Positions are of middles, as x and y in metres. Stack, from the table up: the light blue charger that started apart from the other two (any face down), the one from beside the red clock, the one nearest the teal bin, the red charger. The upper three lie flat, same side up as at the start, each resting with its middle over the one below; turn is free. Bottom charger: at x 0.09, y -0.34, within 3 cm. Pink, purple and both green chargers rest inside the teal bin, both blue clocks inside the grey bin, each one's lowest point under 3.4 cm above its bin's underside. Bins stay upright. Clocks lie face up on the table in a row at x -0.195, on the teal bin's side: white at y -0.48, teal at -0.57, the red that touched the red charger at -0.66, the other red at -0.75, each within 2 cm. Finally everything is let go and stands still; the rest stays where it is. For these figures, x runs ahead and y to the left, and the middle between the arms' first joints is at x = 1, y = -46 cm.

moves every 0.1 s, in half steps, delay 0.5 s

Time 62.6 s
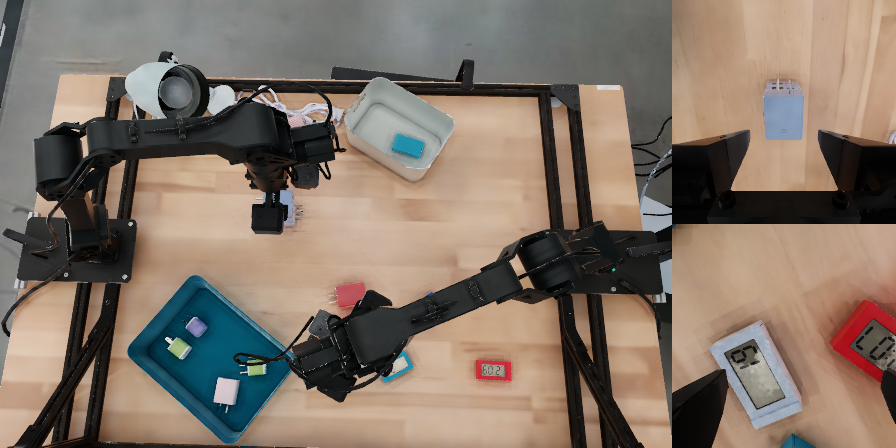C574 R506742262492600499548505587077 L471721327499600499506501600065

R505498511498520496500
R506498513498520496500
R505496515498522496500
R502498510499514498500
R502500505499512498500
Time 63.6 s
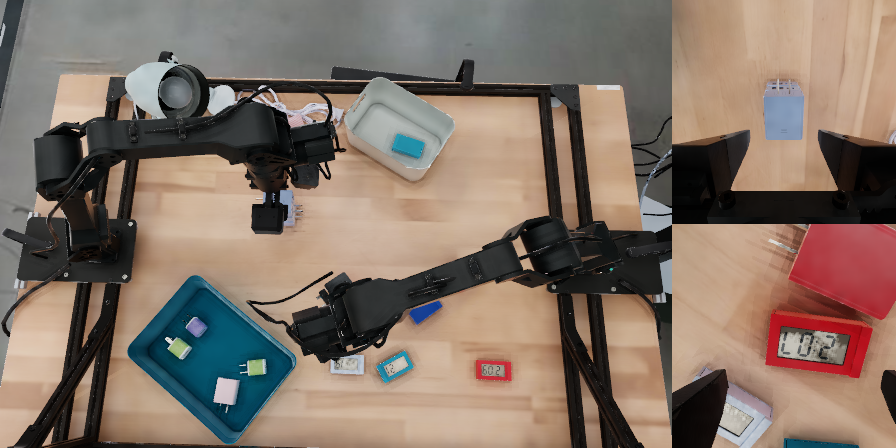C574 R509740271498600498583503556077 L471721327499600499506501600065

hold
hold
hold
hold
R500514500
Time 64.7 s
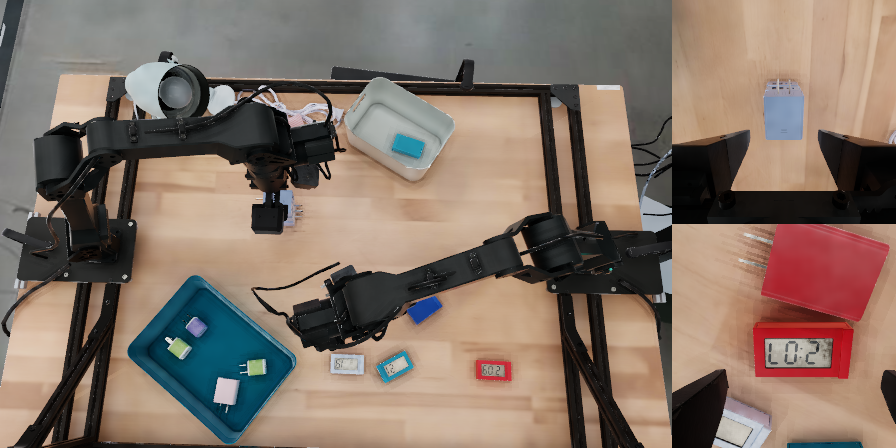C574 R510741273499600498589502546077 L471721327499600499506501600065

R501512502
R500510500
R502512499
R500510500
R500510500
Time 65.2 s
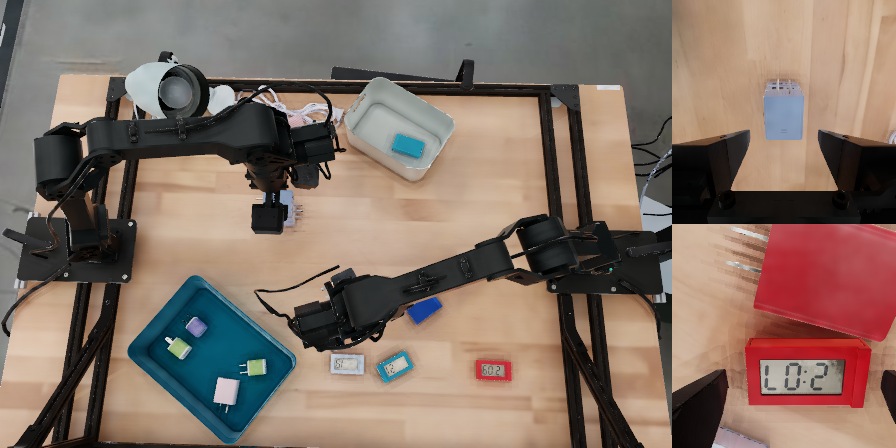C574 R509748273499600498589502546077 L471721327499600499506501600065

R500508500
R500504500
hold
hold
hold
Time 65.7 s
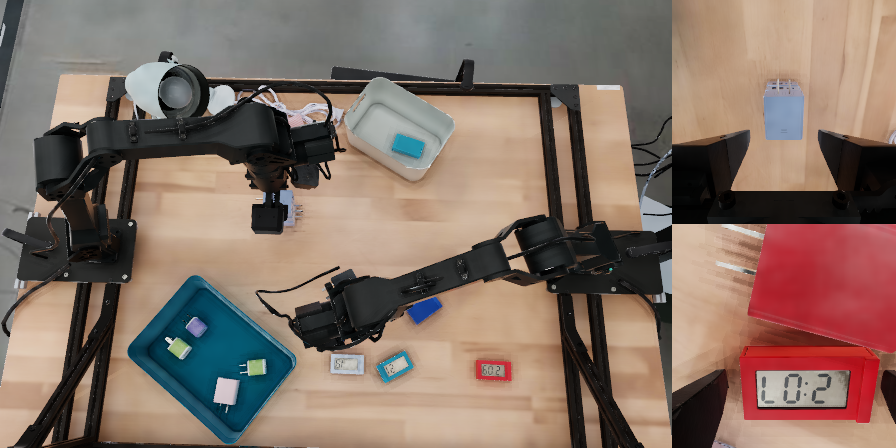C574 R509750273500600498589502546077 L471721327499600499506501600065

hold
R500500500500500500460 L510504489501498497513
R500498500500500500460 L523506479500496496513
R500498500500500500460 L535510469500494496508
R500496500500500500460 L539512465500494496500
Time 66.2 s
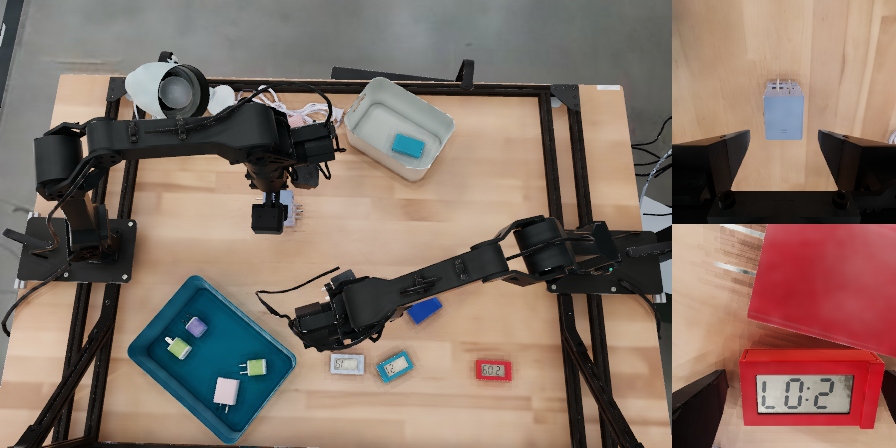C574 R509751273500600498589502546077 L471721327499600499506501600065

R505478498500504500460 L540512463500494496500
R511458495500506500460 L540510461500494496500
R528456483498512501490 L540508463499492494500
R544464476498516501490 L540508463499492494500
R553478470500518500490 L542510462500494496500
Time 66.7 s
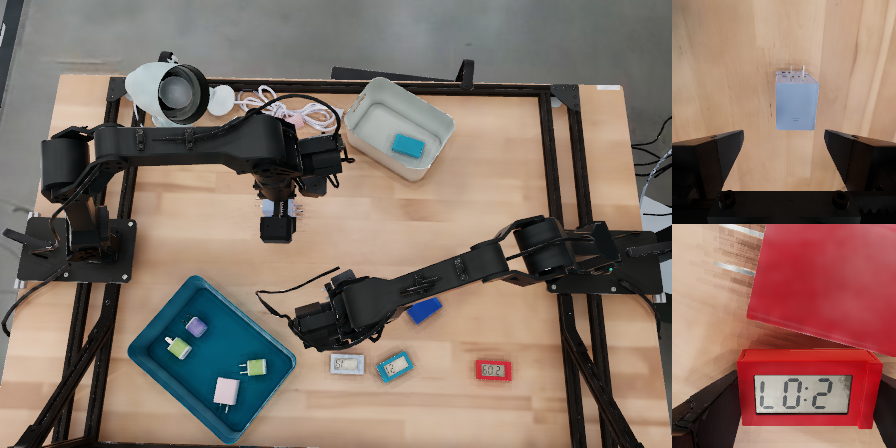C574 R509751273500600498589501546060 L476723322502600499504501600077

R555484471500520500490 L542510462500494496500
R557490471500520500490 L540510463499494494500
R557494471500520500490 L540510463499494494500
R556496469498518501490 L540510463499494494500
R556502469498518501490 L541510464501494493500
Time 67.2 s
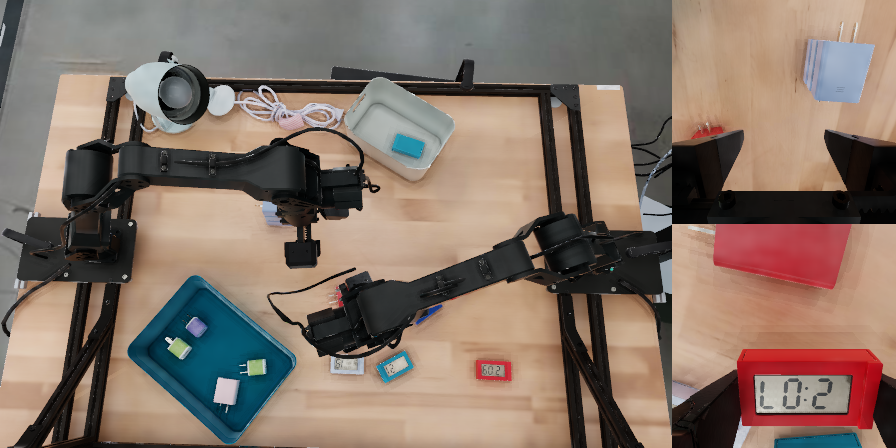C574 R517742269500600497593501536060 L487726312506600499498501600077

R557504471500520500490 L541514464500492496500
R556506469500520500490 L540516463500494496500
R556512469499520498490 L540516463499494494500
R551516473499516498490 L536516467500494496500
R533510481498510501490 L523512479
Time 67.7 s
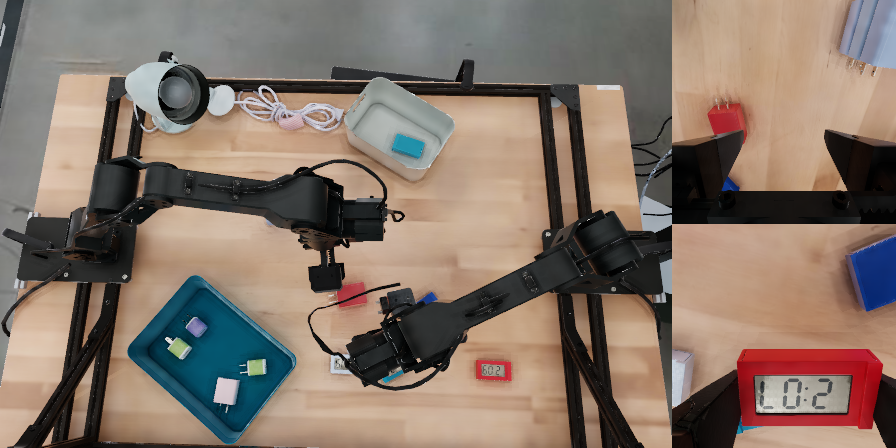C574 R530740262499600498597501522060 L496728304511599500493501600077

R523514488498510501490 L517510484499496498500
R519518489500510500490 L517510484498496496500
R520520491500510500490 L518510486
R516516491500508500490 L514508487
R511512495 L511504491501498497500
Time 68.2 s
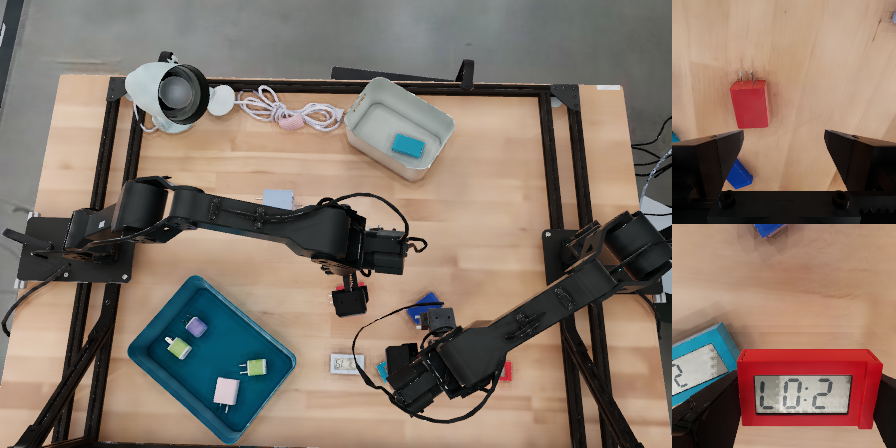C574 R543743255499600498600501507060 L505732295514599501488501599077

R505510498 L508504494
R502512499 L506506493
R500512500 L507504495
R500510500 L507502495
R502510499 L507504495499498498500
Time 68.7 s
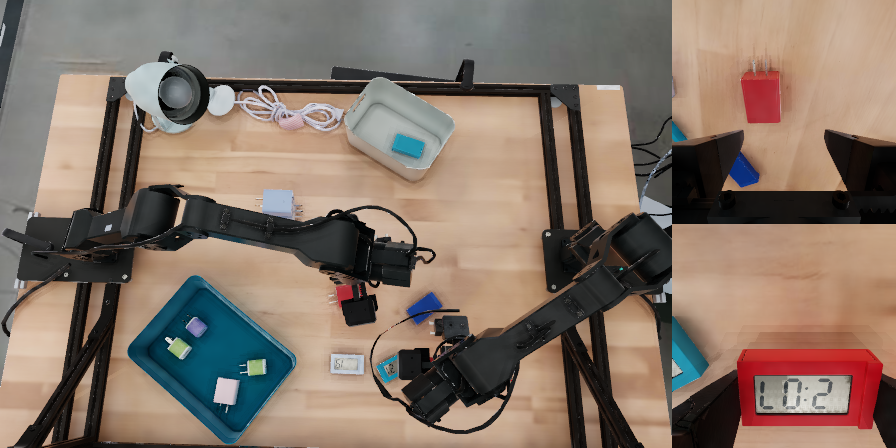C574 R548746252499600498600501500060 L509735292516599501487501599077

R500510500 L507504495
R501510502 L505504496
R500504500
hold
hold
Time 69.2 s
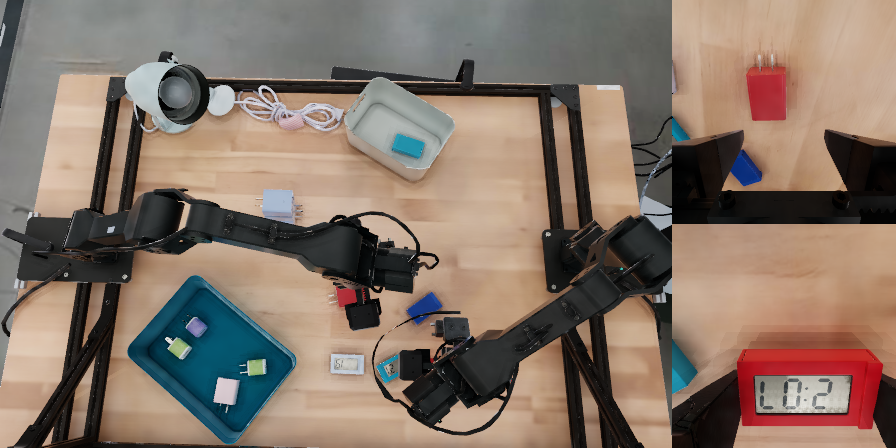C574 R548749252499600498600501499060 L510736291517599502486501599077

hold
hold
R501486502500496500514 L484510483500500500495
R499470503500490500510 L467520471500500500495
R498472505500476500509 L473536473500500500490
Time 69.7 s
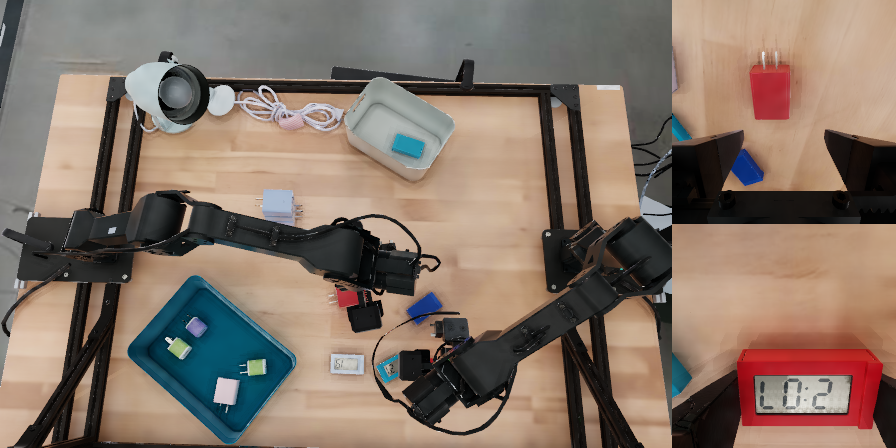C574 R548750252499600498600501499060 L511736290517598501485501599077

R498482510500466500500 L488548488500500500490
R495488513501460502500 L498542501500498500490
R496488515501460502500 L500530500500500500490
R496492517500462500500 L500520500500500500490
R495494518502462499500 L500518500500500500490
R495494518500460500500 L497512499501500502490
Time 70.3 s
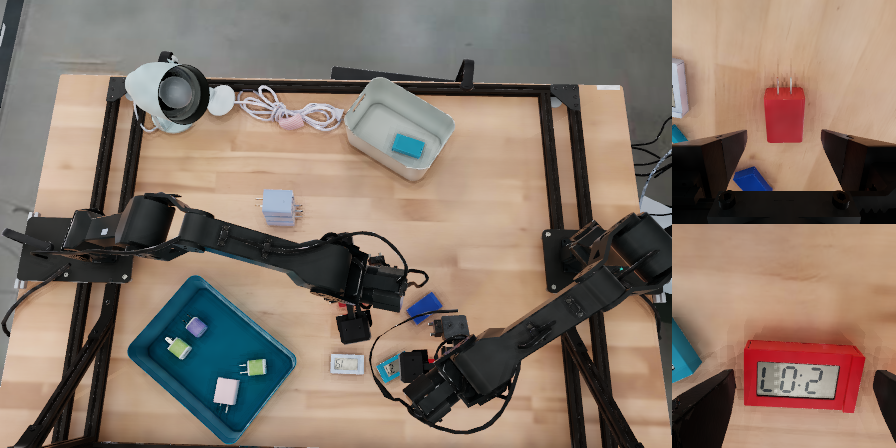C574 R548746253499600498599501513069 L506742286517598502485501599066

R495494518501460502500 L499502498500500500490
R496496517501460502500 L502496499500500500490
R495496518502462499500 L500498500500500500490
R495496519502462499500 L497476503500502500490
R495494518500460500500 L492458508500502500490
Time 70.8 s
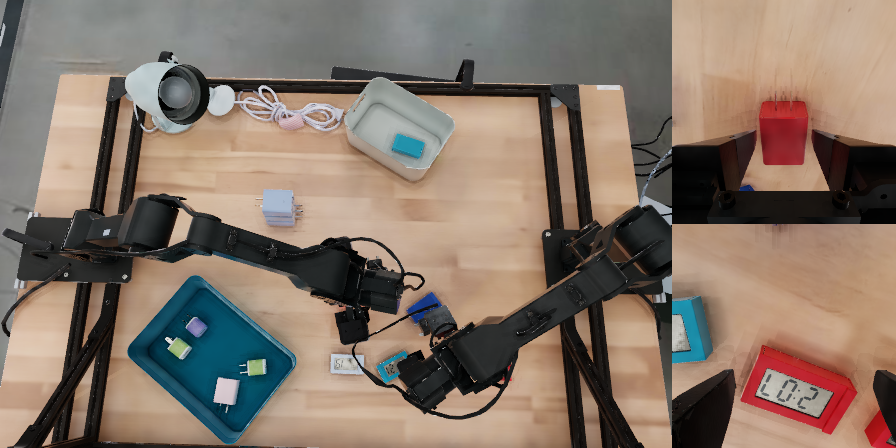C574 R547744257500600498591501542069 L506748286517598502485501599050

R495498519502460499500 L483450521500504500495
R495498518501462502500 L474452531500506500495
R495496518501462502500 L465460539500508500495
R497498519502460499500 L464462542500508500505
R495496518502460499500 L464466542500508500500
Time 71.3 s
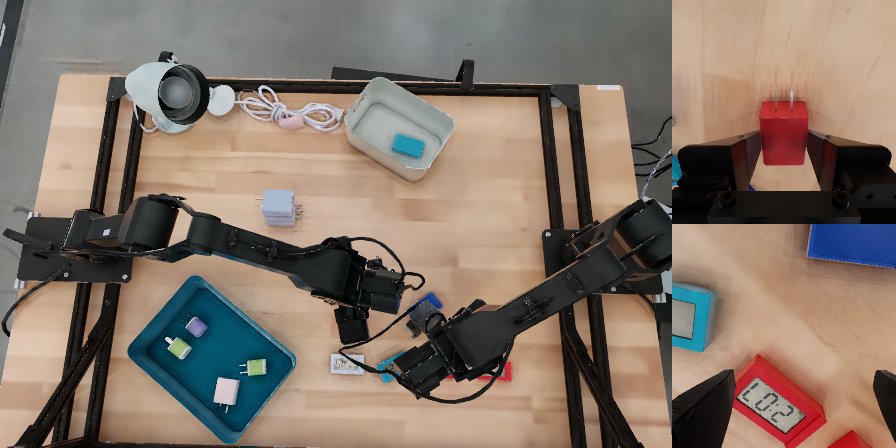C574 R546743261501600498571501570069 L506746286517599502485501599040

R493496518500460500500 L464466542500506500500
R493496518501460502500 L461470546500506500500
R495498518501462502500 L461470546500506500500
R495498518502462499500 L461474546501508502500
R495498518502462499500 L461476546501508502500
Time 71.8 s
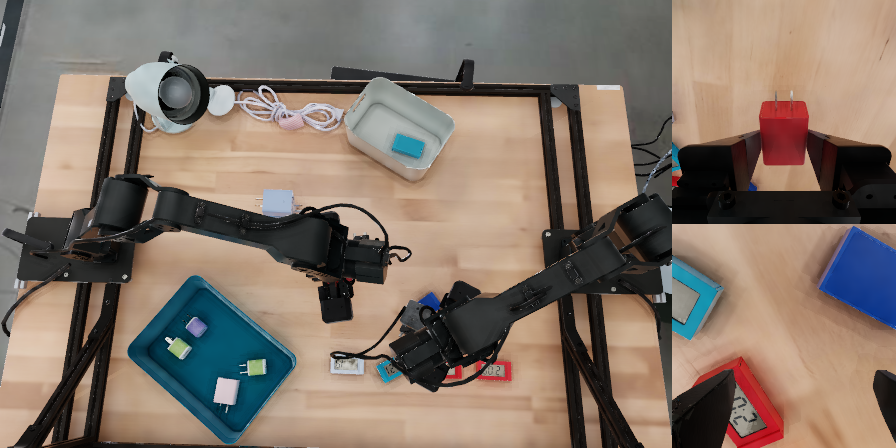C574 R545742265502600498543501590069 L499735295517599501490500600040

R495496518500460500500 L459478546500508500500
R497498519500460500500 L460478548500506500500
R495498518500460500500 L459480546500506500500
R495498519502460499500 L459482546500506500500
R495496518501462502500 L458486549500508500500
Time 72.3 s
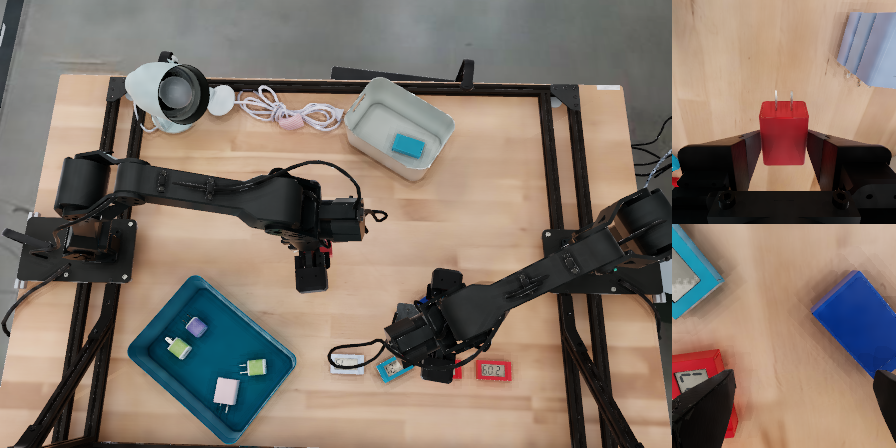C574 R544741271503600499507501600069 L489726307517599500496501600040

R494496516501466502500 L461490546500506500500
R498498510500476500500 L473494529
R498498510502480499500 L481502521500504500500
R498498510500480500500 L483508521
R497498508500482500500 L482508523500504500500
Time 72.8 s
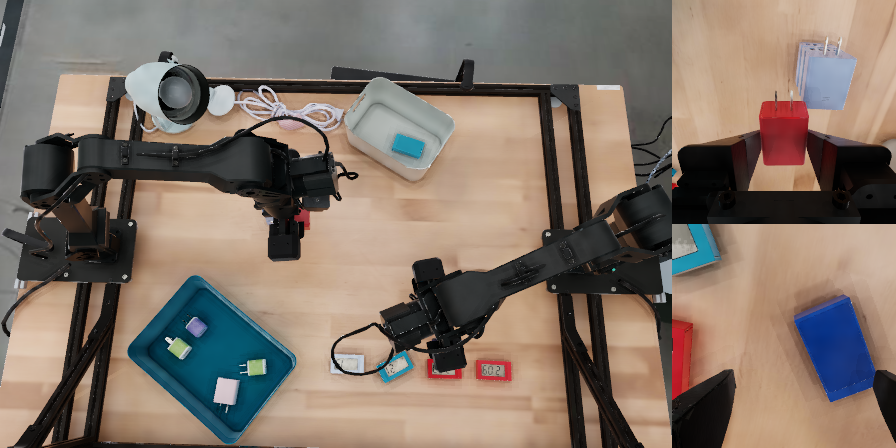C574 R543741275503600500476501597069 L480722318517599499501501600040

R499500507500484500500 L484506518
R500500504500490500500 L490504511
R498498505500488500500 L495508504
R498498505500488500500 L498510501
R499498507500488500500 L500512500
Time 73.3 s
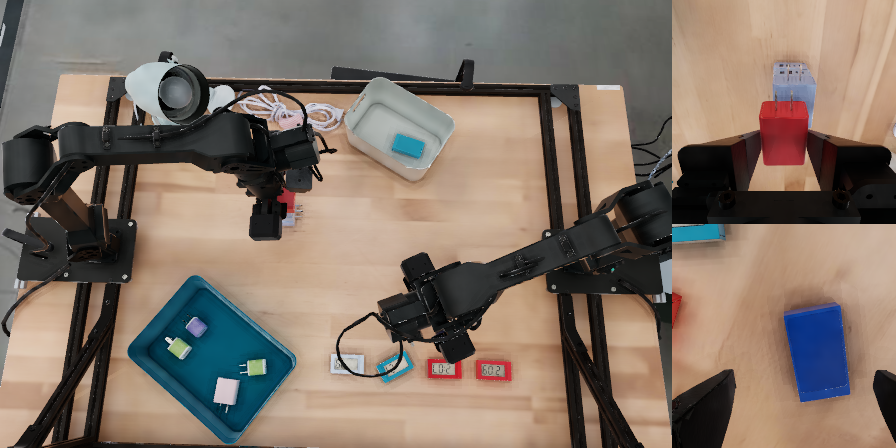C574 R542740278503600500455501589069 L473722326517599498505501600040

R498498505500488500500 L500510500
R498498505501488502500 L500510500
R498498505501488502500 L500510500
R500500504500492500500 L500508500
L498504501
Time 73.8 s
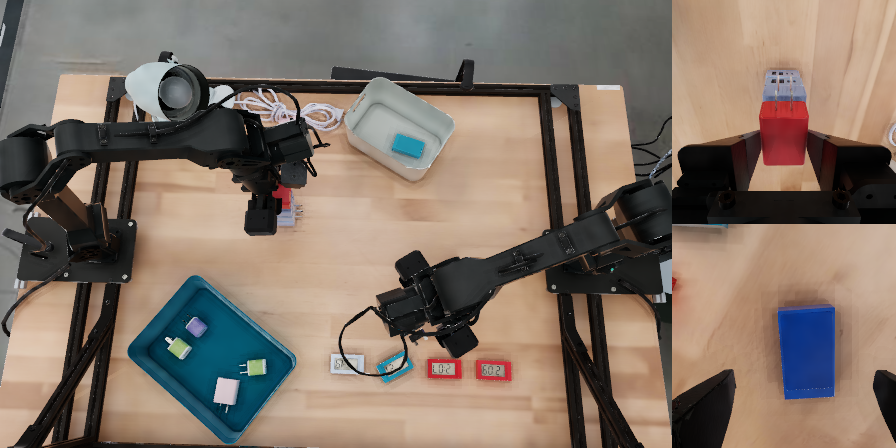C574 R542740279503600500446501584069 L472724327517599498505501600040

hold
hold
hold
hold
R500526500500502500494 L500500500500502500521
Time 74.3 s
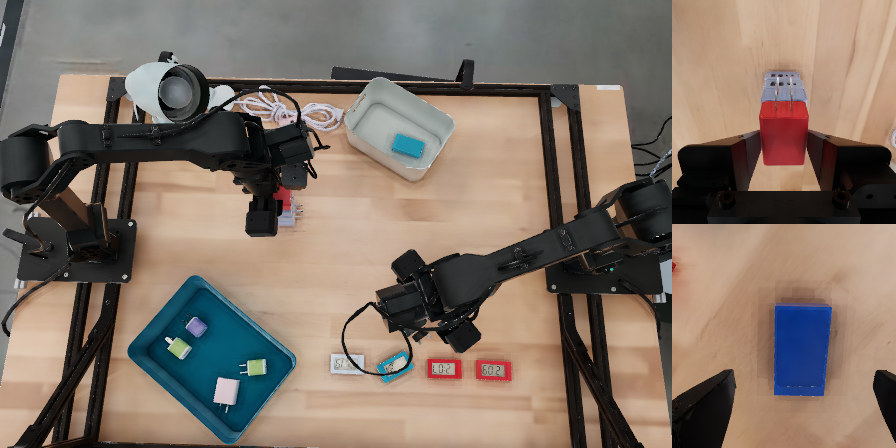C574 R541740281503600500439501579069 L472726327517599498505501600040

R499550498500504500494 L501498497500502500521
R502550499502504499489 L502482499502502499515
R502538499502502499489 L501470502
R500526500500500500489 L500458500
R501522502500500500489 L497456499
R500510500500500500489 L497462499
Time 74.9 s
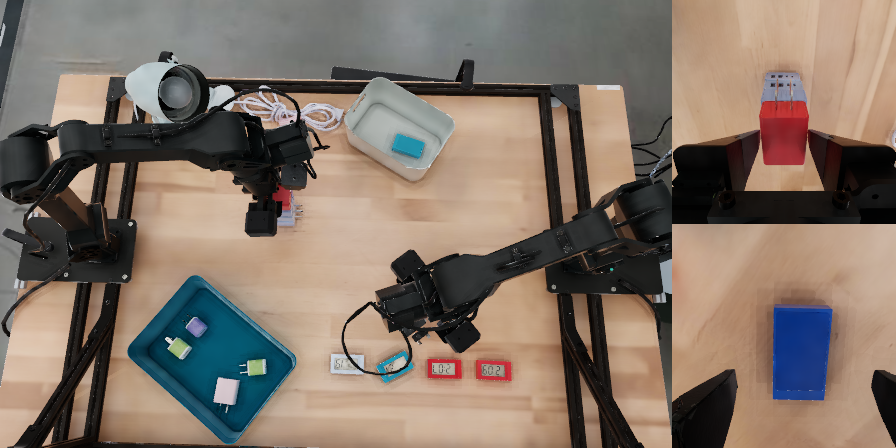C574 R541743280502600500440501580066 L471726327517599498506501600051

R501502502500500500489 L500468500
R500498500500500500489 L500482500
R500498500500500500489 L500494500
R499478512500498500489
R497460523500496500489
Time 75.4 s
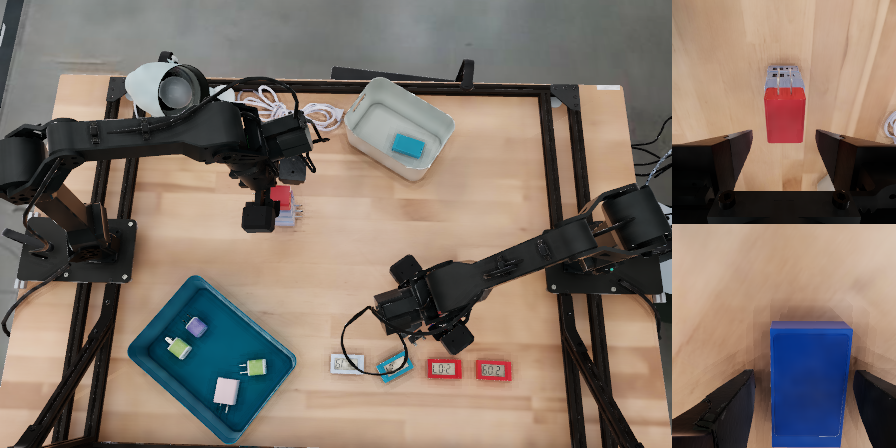C574 R541751280503600500441501581047 L472718327517598498506501600060

R493456543500496500494
R489462555500494500494
R488464562501494502494
R489466564501494502504
R489468564502494499500
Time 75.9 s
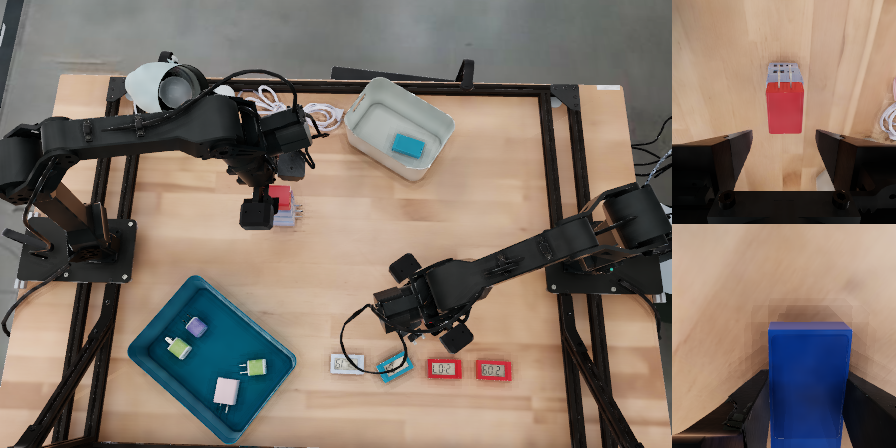C574 R541747282502600500440501580033 L472714327517598498506501600060

R489468564502492499500
R489468564500492500500
R489470564500494500500
R490470566500494500500
R490472566500494500500
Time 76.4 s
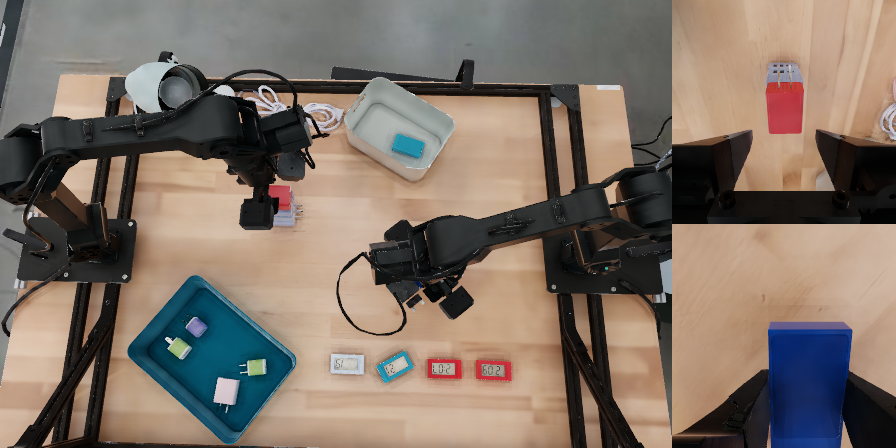C574 R539739296502600500437501578033 L472714327517598498507501600060

R490476566500492500500
R488476567502492499500
R488478567502494499500
R489478568500494500500
R489480568500494500500
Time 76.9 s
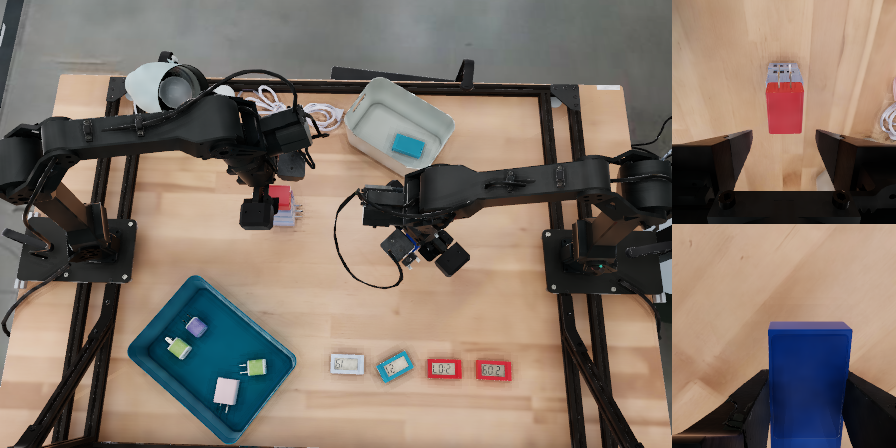C574 R536732312502600501432501574033 L472714327517598498507501600060

R489480568500492500500
R488482567502492499500
R489486568502494499500
R488488571500494500500
R488490571500492500500
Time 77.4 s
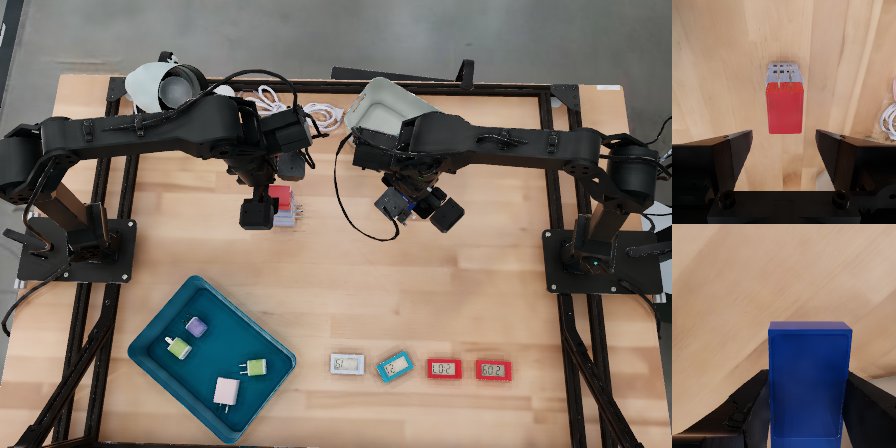C574 R532726329502600501428501570033 L472714327517598498507501600060

R488496571500492500500
R489500568502494499500
R489508568502494499500
R489512570500494500500
R487524565500492500500
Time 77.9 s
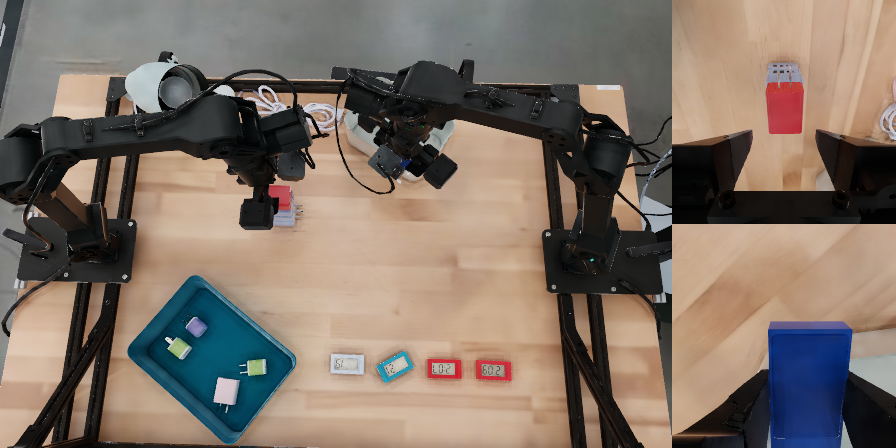C574 R529722346502600501424501565033 L472714327517598498507501600060

R488532562500492500500
R489546551500494500500
R491550539500494500500
R495534524
R497530512
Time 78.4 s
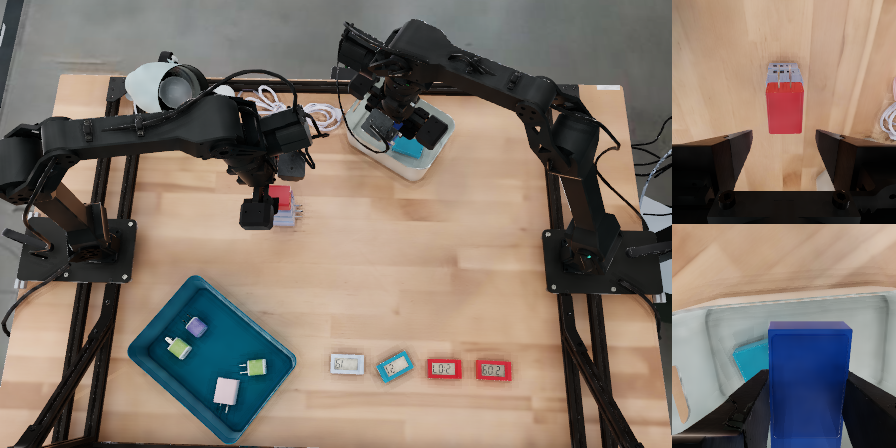C574 R526724363502600501421501561033 L472714327517598498507501600060

R498532510500498500500
R499534507500496500500
R499528507
R498518505
R501514502499498498500
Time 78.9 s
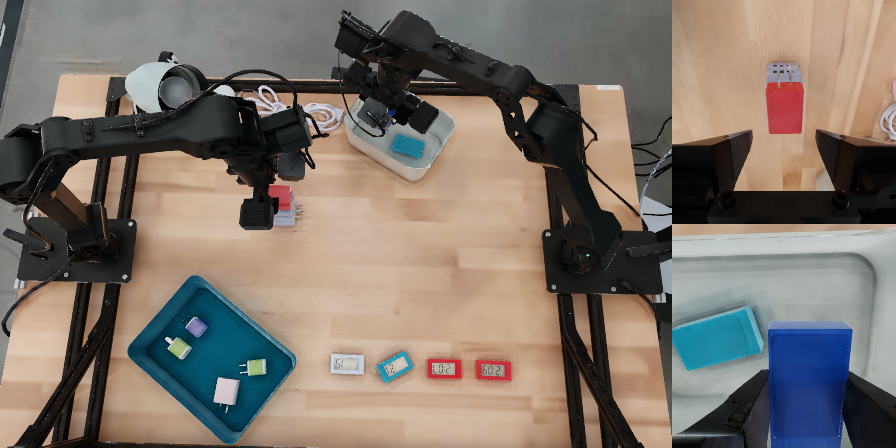C574 R524734373502600501418501557033 L472714327517598498507501600060

R500512500
R500512500
R500512500
R500512500
R500512500
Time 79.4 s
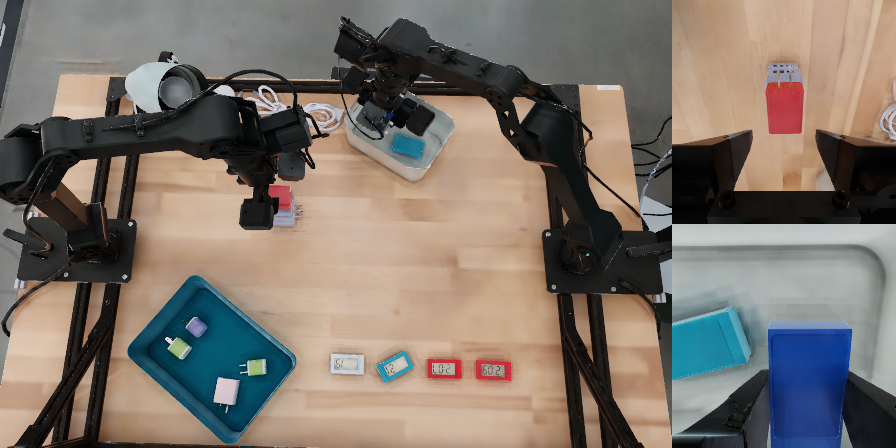C574 R524741375502600501417501555033 L472714327517598498507501600060

R502510499
R502506499
hold
hold
hold
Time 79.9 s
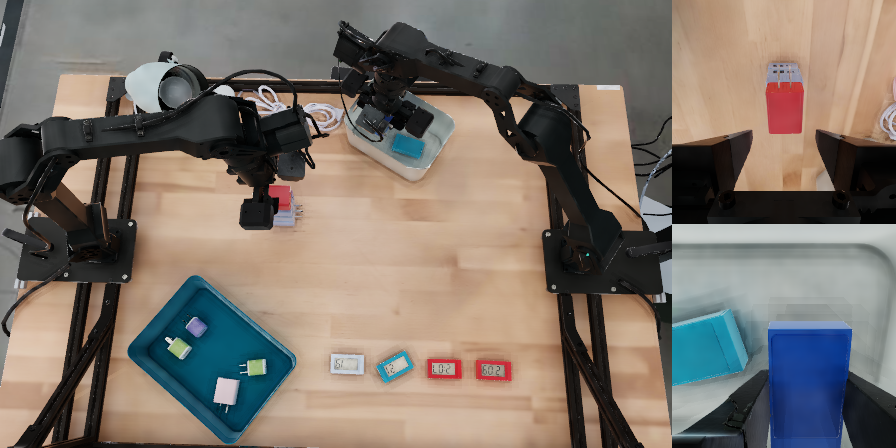C574 R524744375502600501416501555033 L472714327517598498507501600060

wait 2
R500478500503500503520
R500458500504500505520
R500438500505500507515
R500432500505500507500
R502428499505500507500
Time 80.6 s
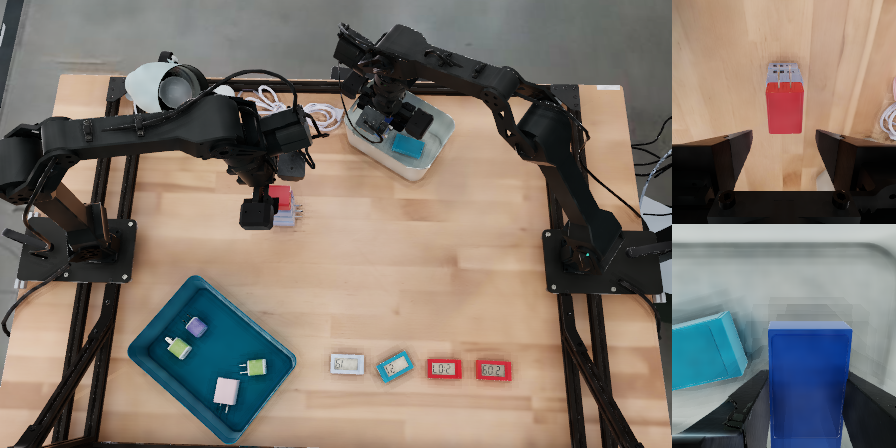C574 R524744375503600501416502555033 L472714327517598498507501600060

R500428500506500508500
R499440498505500507500
R500454500
R500476500
R500492500
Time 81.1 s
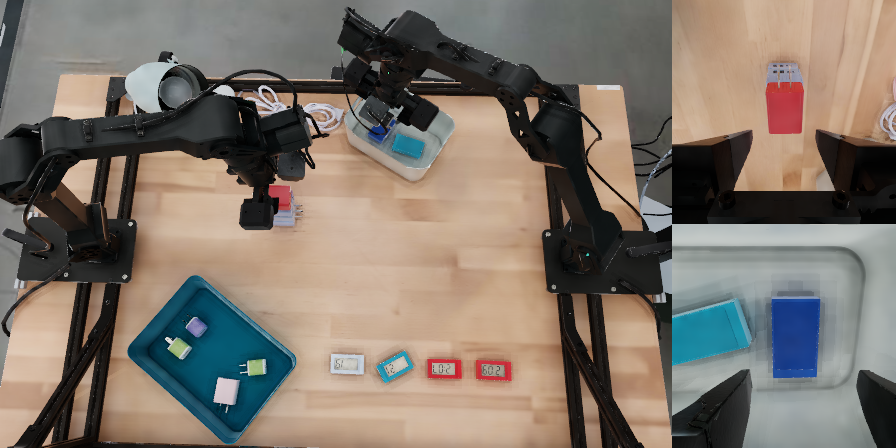C574 R524732375498600504416496555053 L472714327517598498507501600060

hold
hold
hold
hold
hold
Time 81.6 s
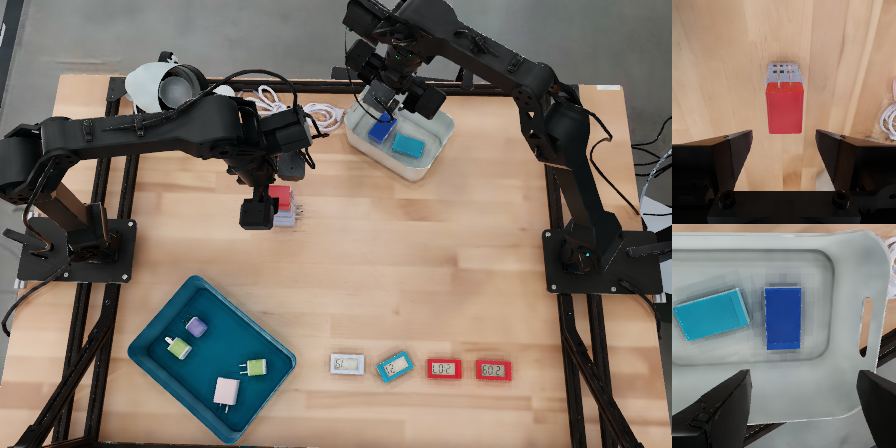C574 R523721375494600507417491554053 L472714327517598498507501600060

hold
hold
hold
hold
hold
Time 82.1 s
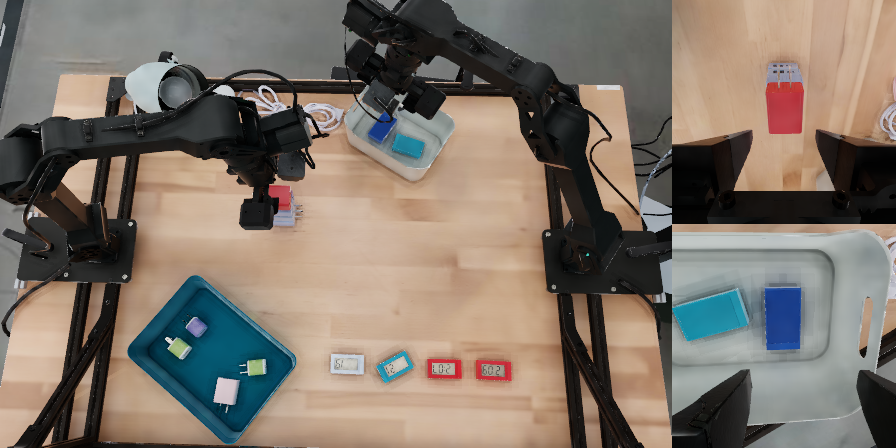C574 R523721375494600507417491554053 L472714327517598498507501600060

hold
hold
hold
hold
hold
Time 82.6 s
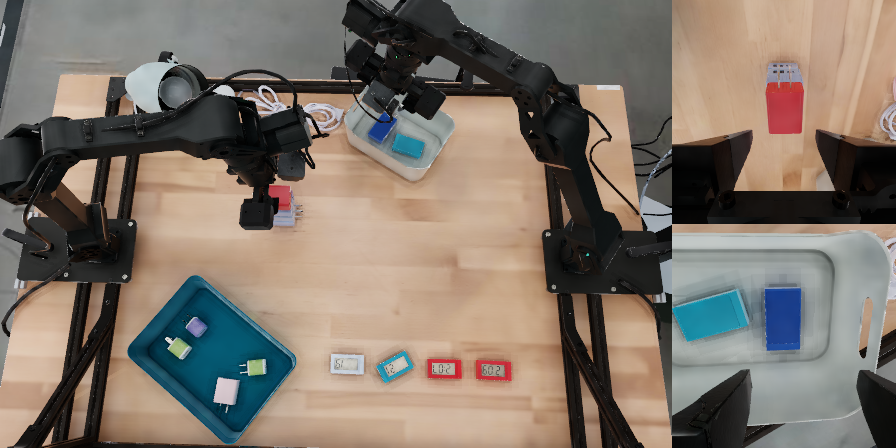C574 R523721375494600507417491554053 L472714327517598498507501600060

done
